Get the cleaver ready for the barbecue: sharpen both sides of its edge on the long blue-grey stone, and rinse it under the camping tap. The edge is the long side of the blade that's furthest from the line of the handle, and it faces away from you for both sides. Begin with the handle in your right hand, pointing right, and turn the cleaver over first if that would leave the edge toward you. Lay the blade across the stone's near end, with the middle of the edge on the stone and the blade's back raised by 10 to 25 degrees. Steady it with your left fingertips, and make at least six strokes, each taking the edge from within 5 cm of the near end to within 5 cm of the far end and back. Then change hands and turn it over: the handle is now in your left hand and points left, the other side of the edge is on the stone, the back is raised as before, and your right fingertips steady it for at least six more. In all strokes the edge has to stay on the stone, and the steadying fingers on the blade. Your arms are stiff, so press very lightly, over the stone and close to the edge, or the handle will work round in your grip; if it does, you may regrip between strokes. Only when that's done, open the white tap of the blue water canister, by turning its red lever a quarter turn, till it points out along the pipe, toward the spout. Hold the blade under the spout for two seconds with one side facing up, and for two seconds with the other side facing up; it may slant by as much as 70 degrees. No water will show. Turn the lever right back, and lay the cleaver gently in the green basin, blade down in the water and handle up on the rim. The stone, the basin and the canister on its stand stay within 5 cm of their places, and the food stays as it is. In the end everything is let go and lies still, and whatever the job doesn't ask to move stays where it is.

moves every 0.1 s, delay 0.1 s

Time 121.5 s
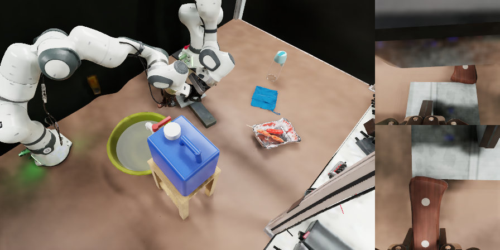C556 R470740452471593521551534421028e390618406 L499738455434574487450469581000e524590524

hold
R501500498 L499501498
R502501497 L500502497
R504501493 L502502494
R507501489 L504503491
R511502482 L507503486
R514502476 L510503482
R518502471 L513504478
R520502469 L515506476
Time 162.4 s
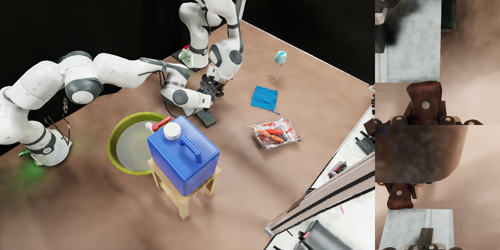C556 R530740454539574555553531421001e404639399 L538743475477594524449467580028e526588528

R500500500 L500500500
R502500496 L502500497
R501500496 L501500498
R501500496 L501499498
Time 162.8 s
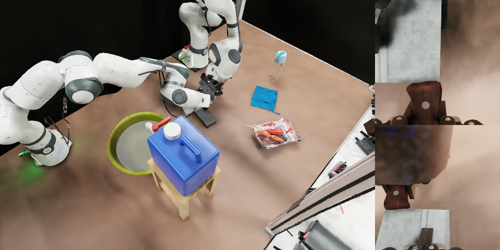C556 R529741455539574555553531421001e404639399 L538743476477594525450467580028e526587530

R501500496 L501499498
R498499496 L500498500501499500490
R495498496 L498496501501499501490
R490496499 L495494505502498501490
R486494501499501501500 L493492508503498502490
R481493505 L489490513504497502490
R477492508 L486489518504497503490
R476493511 L485489521503497502490
R477494513 L484490523502498502490
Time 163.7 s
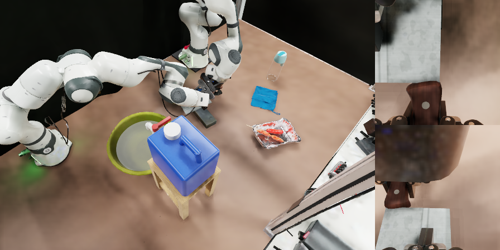C556 R527740457539574555552531421001e403638399 L536743478476593527449465579028e527587530

R478495513 L484490524
R479497513 L484490524
R483497508 L487490519
R484497507 L488491517
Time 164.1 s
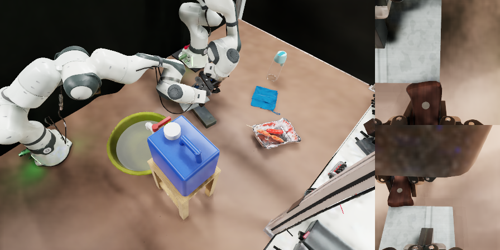C556 R524740462539574555552531421001e402636401 L533743483474592528449462577028e527587533

R486498505 L489491514
R487498505 L489492514
R488498504 L490492512
R488499505 L490493512
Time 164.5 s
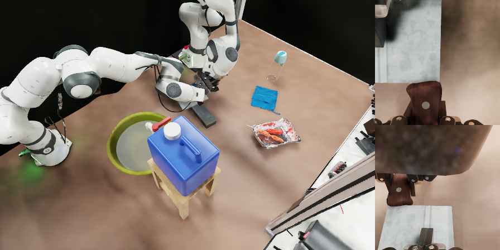C556 R522740464539574555553531421001e401635402 L532743486474592529449461577028e528586535

R488499505 L490494511
R488500506 L491494511
R489500504 L492494509
R490500502 L493494507
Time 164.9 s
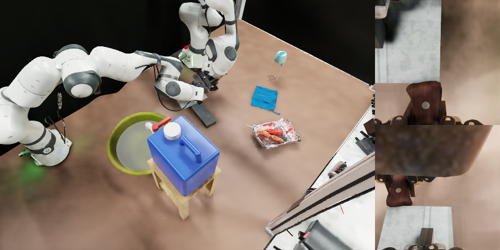C556 R522740466539574555553531421001e401635403 L531743487474592529449461577028e528586536

R490500500 L493493506
R491500499 L494493505
R491500499 L494493505
R492500499 L495494504
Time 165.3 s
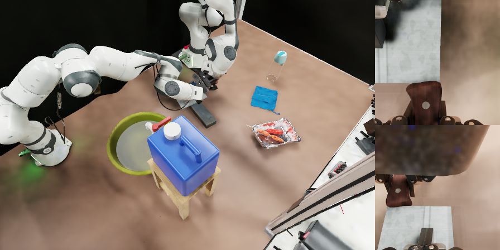C556 R521740467539574555552531420001e401635403 L530743488474592529449462577028e528585537

R495499498 L497494502
R498499497 L499495500
R500499497 L500497498
R502499497 L502498498
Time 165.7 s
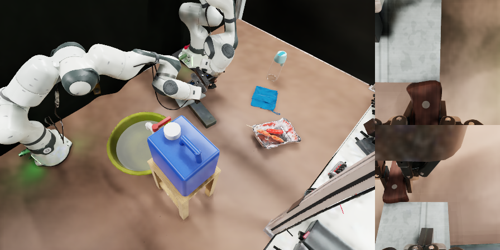C556 R518740467539574554551531420001e400633404 L528742490474593528449462577028e529585541

R503500498 L503500498
R504500498 L503500498
R503500498 L503501498
R503500499 L503501498
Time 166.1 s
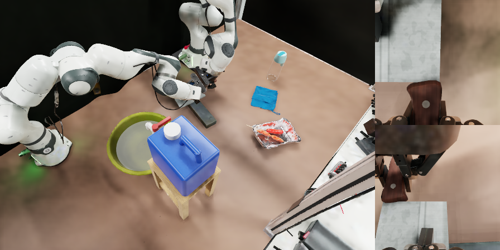C556 R518740467539575554551531420001e400633403 L528741489474593527449463577028e529585542

R503500500 L503501499
R503500501 L503501499
R502500502 L502501499
R502500502 L502501499
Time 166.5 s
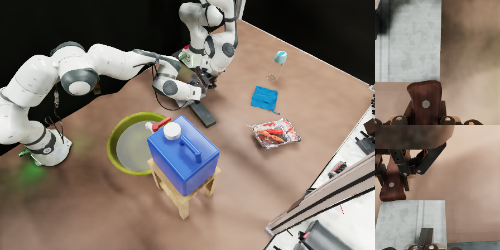C556 R518740466539575554551531420001e400633403 L528741489474593527449463577028e529585542

R502500502 L502501499
R502500502 L502501499
R502500502 L502501499
R502500502
R502500502
R502500502
R502500502
R502500502
R501500502
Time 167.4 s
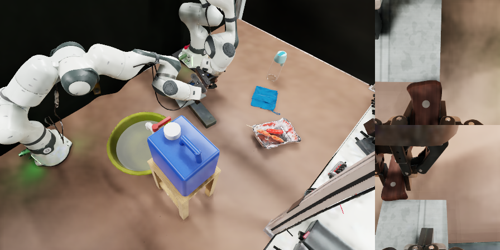C556 R519740466539575554552531420001e400633403 L529741489474593527449463578028e529585542

R501500502
R500500502 L499501501
L499501502
L499501502
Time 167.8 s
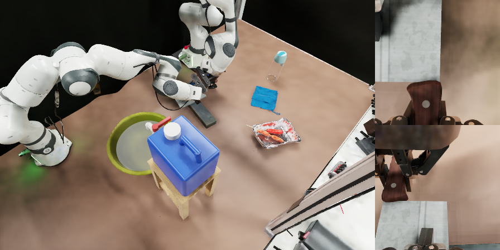C556 R519740466539574554552531420001e400633403 L529741489474593527449463578028e529585541

L498501502
R499500503e500500500 L498501502
R498500504e500500501 L498501502
R498500505e500500502 L498501501
R498500504e500500501 L498500501
R499500503
R499500502
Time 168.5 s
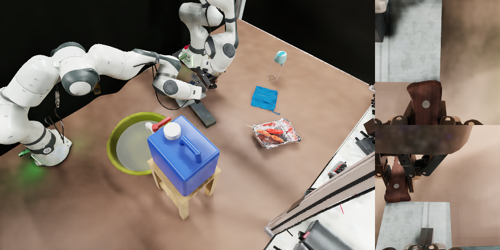C556 R519740467539574554552531420001e400633404 L529741489474593527449463578028e529585541

hold
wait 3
R500502500 L499499499501499500490
R501503499 L499499499502499501490
R503504496 L502499495
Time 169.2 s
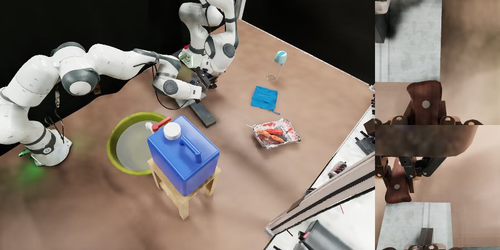C556 R519739468539574554552531420001e400633404 L529741489474592528448462577028e529585541

R504506493 L505500490
R507506488 L509500484
R510506482 L513500478
R513506477 L517500472
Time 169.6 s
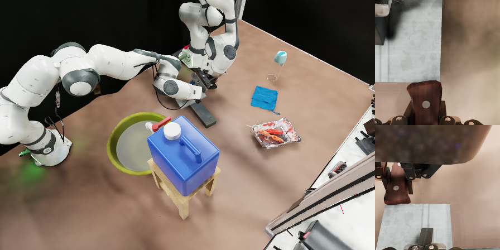C556 R520739467540574554552531420001e400634403 L529741488473591530448460575028e529585538

R514506473 L519500469
R515506472 L521500469
R514506471 L522500469
R514506471 L522499470
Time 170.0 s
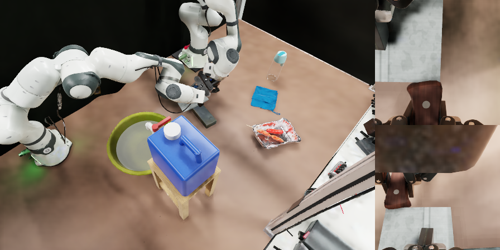C556 R524739461540573555550532420001e402635401 L533741481474592530447460575028e527587533

R514506472 L523499471
R514506472 L523499472
R515507472 L524499472
R515507471 L524499472
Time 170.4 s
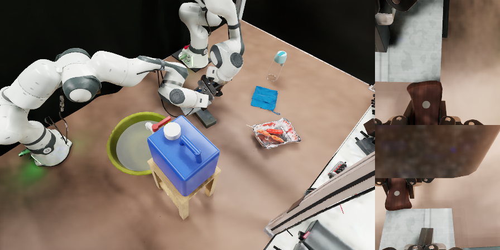C556 R528739454540573555550533420001e403636398 L536741474474592530448460575028e526589526

R515507471 L524499472
R515507471 L525499472
R515507471 L525499473
R514507472 L524499473
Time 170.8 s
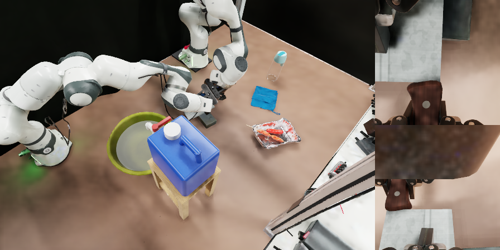C556 R532739447540573555550532420001e405638395 L541741467474592530448460575028e525591521

R514507473 L524499474
R512507476 L521499479
R510507480 L519499483
R506507486 L514499490
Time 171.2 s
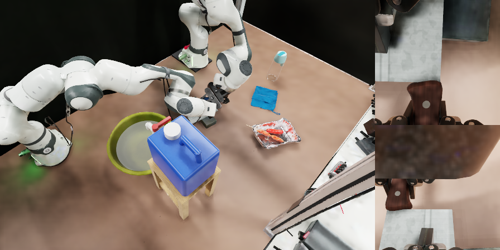C556 R536739441540573555551532420001e406641393 L545741461474592530448460575028e525593516

R502507490 L511499495
R499507494 L507498500
R496507497 L505497503
R494506499 L503497507
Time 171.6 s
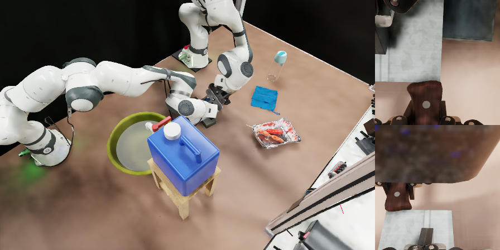C556 R537740440540573555551532420001e406642392 L545742460474592531448460575028e525594515

R492505502 L501496511
R490504506 L498496515
R488502510 L495495519
R485501512 L492494522
R483500513 L490493524
R481500514 L489492525497500500490
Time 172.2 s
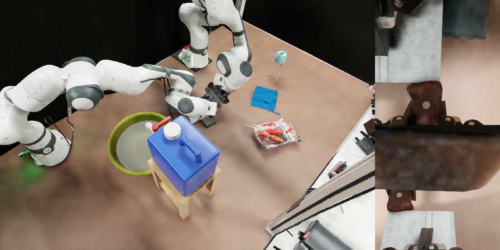C556 R536740444540573556553532421001e406642394 L544742464473591532448458575028e525594516

R479500513 L488492526497501500490
R477499513 L488491526496501500490
R476499512498502501500 L489491526496501500490
R476499512498502502500 L489491526496501499490
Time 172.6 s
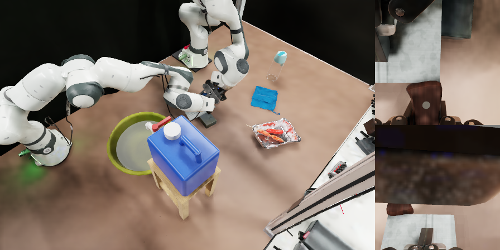C556 R533740450539573556553531422001e405641396 L540742469472591532448458574028e525592520

R476499512498502502500 L489491526496501499490
R475499511 L489491525496501499490
R475499510499502501500 L488492525496501500490
R475499510499502501500 L488492524496501500490
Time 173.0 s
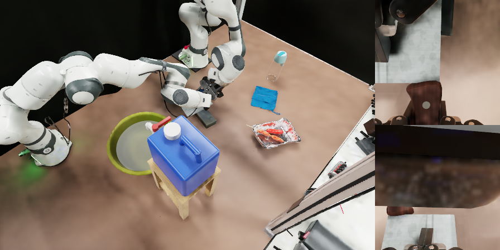C556 R530739456539573556553532422001e404639399 L537742475473590533447458574028e525589525

R475499509 L489492524495502500490
R475499509 L489492523495502500490
R476499509497501501500 L489492523495501500490
R479499503497501501500 L491492517495501500490
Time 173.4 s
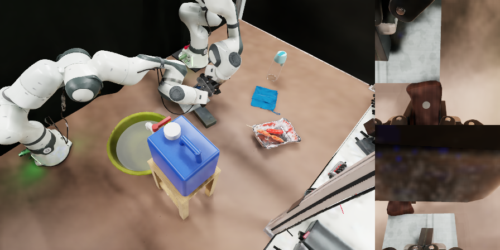C556 R526739462540572556552533421001e403638401 L533742481473590533448457574028e526588529

R481500502497501501500 L492493515495501500490
R482500500 L493494513495501500490
R483500499 L494494511495501499490
R484501499 L494495510496502499490
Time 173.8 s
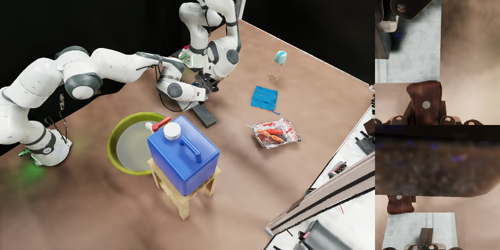C556 R524739466539573556553532421001e402637402 L531742485472590532447457574028e527586533

R484501499 L494495510496502499490
R484501500 L494496510496502500490
R484501500 L494496510496502500490
R485501499 L495496508496502500490
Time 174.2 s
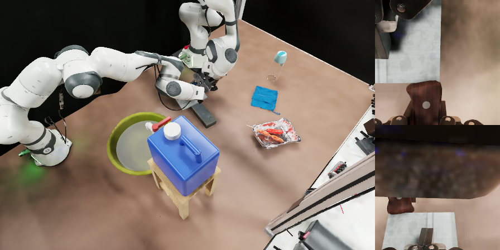C556 R522739468539573556553532421001e401636403 L530742488472591532447458574028e527586535

R486501497 L496495506496502500490
R487501495 L497495504496502500490
R488501493 L498495503496502499490
R488501493 L498495502496502499490
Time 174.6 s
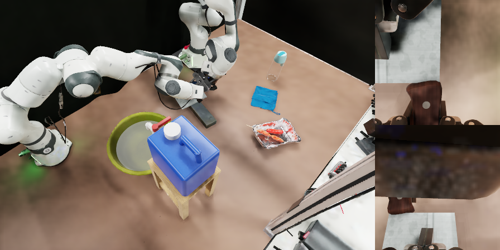C556 R522739469540573556553532421001e401636404 L529742489472590533448457574028e528586536

R489501493 L498495502496501499490
R490501494 L498495502496501500490
R493501495 L499496501497500501490
R496501496 L500497500
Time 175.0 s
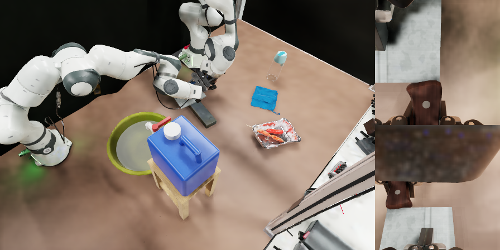C556 R519740468540574555552531420001e400634404 L528742489474591531448459575028e528585538

R499501497 L502498499
R501501498 L503499499
R502501499 L504500499
R503501499 L504501500
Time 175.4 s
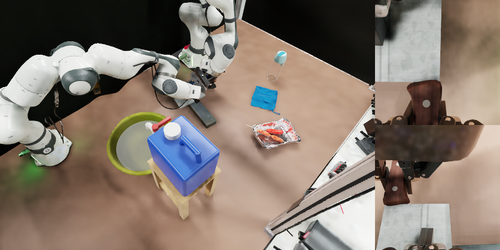C556 R518739468539574554551531420001e400633404 L528741489473592529448460576028e529585541

R502501499 L504501500
R502501499 L504501500
R502501499 L504501500
R502501500 L503501500
R502501501 L502501500
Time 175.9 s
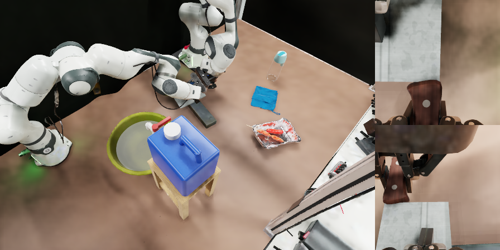C556 R518739467539574554551531420001e400633404 L528741490473592529448460576028e529585541

R501501502
R501501502
R501501502
R502502501 L501501498502501500490
R504503501 L502500497504501501490
R505504498 L504500493503501501490
R507505496 L506501490503500501490
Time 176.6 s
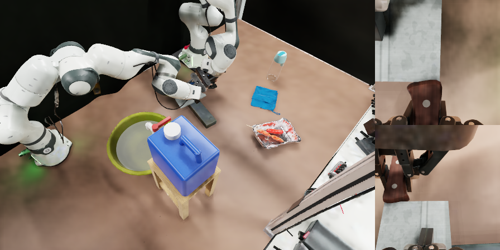C556 R519739467540574554551531420001e400633403 L529741489472591530448460576028e529585540

R510506491 L509501484
R512506486 L511502480
R515506482 L513502475
R516507480 L513502472
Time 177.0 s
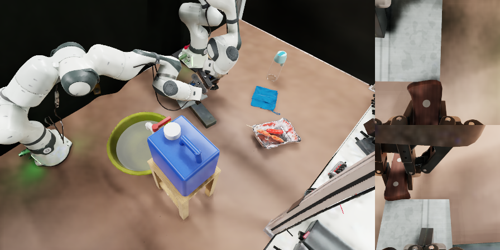C556 R520739464540574553550531419001e400633402 L532740486472591531449459576028e528586537

R517507479 L513502471
R518507478500497499500 L512503470
R518507479499496499500 L511503470
R518507479499496499500 L510503470
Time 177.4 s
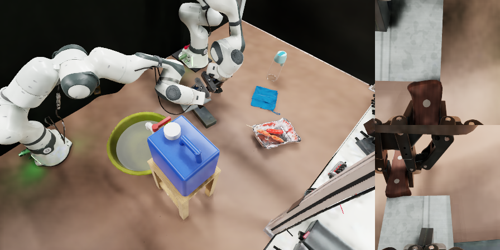C556 R524739457541574554549532419001e401634400 L537740480473591531449459576028e528587531

R518507479499496499500 L510503470
R518508479499496499500 L510503470
R519507479499496499500 L510504470
R519508479498496499500 L509504470
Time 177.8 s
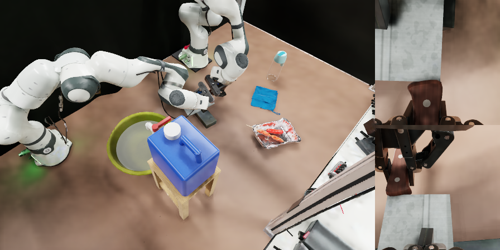C556 R528739450540574554549533419001e403635397 L541740473473591531449459575028e527589525

R519508479498497499500 L509504470
R519508479498497499500 L509504470
R518507480499497499500 L508504470
R518507481499497500500 L507504470
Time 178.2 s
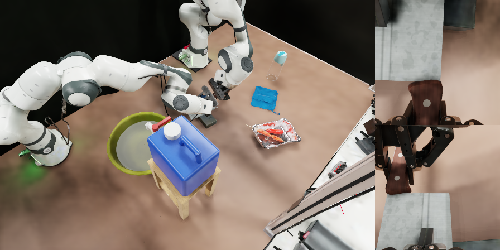C556 R532739444541574554549532419001e405637394 L546740467473591532449459575028e526592520

R516508484499497500500 L504505474
R514508487499497500500 L501505478
R510508494 L496505485
R506508499 L492505491
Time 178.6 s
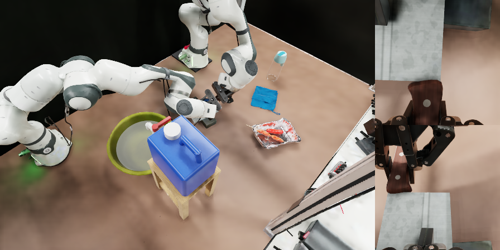C556 R536739438540573554550532420001e406640392 L550740461473591532449459575028e526594515

R503508503 L489504496
R500508505 L487503499
R498507508 L484502502
R496506511 L482502506
R494505515 L479501511
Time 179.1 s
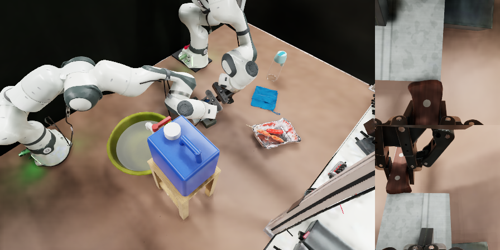C556 R536739438540573555550532420001e406640392 L550740461473591532449458575028e526594515

R492503518 L477500515
R489502521 L474499517
R487501522 L472497519
R485500522 L471497519
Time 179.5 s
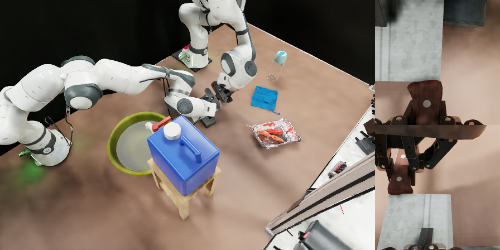C556 R535739442540573555552532421001e406640393 L548741465472590534449457574028e526594516

R483500522 L471496520
R482499521 L471495520
R481499521 L472495520
R480499521 L472494520
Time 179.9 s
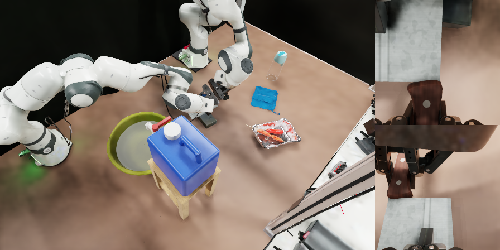C556 R533740448539574555552531421001e405639396 L544741471471590534449456574028e526592520

R480499521 L473494520
R479499520 L473495521
R479499520 L474495521
R479499520 L474495521
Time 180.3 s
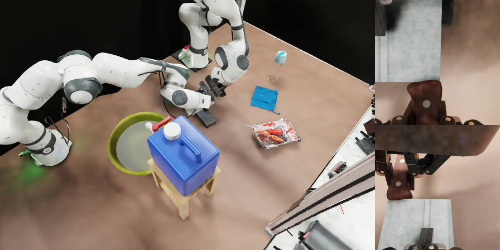C556 R529739454539574555552531421001e404637398 L540741476471590534449456574028e527589525

R479499520 L474495520
R479499519 L474495520
R480499519 L474495520
R483499513 L478495514
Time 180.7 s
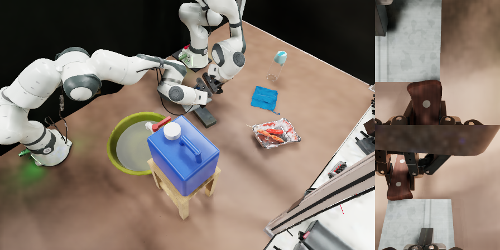C556 R525739460539574555552532421001e402636400 L536741482471590534449456574028e527588529

R485500512 L479496512
R486500510 L481497510
R487500510 L481497509
R488501509 L482497508
